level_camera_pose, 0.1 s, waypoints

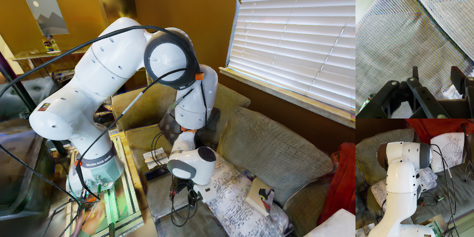R 62 750 327, -12 99 -5, 30 9 95, 50. Camera 517, 0 59 81, 100 1 0
R516687332488599495530509595050

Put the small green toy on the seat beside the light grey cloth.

R522689320490600498541506591050
